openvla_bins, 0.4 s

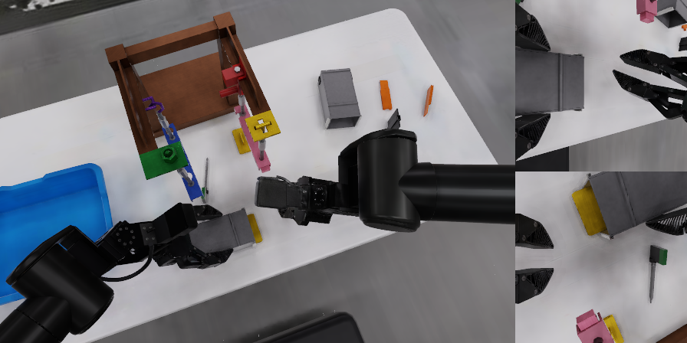R 60 64 793, -32 8 95, 11 -99 12, 24. L -72 130 767, 66 4 75, 32 89 -33, 72. Camera 817, 0 -35 -94

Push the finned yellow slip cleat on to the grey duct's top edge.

132 117 132 146 107 181 56 128 128 128 128 128 128 75
